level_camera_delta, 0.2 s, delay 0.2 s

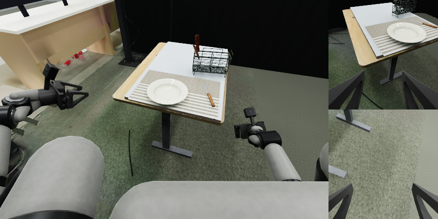R 419 623 471, 13 67 73, 98 -21 1, 89. L -322 362 450, 66 34 67, 71 0 -70, 55. Base. Camera 518, 0 72 70, 100 0 0

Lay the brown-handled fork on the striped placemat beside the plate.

R500472500500500500500 L500472500500500500499 B500500500
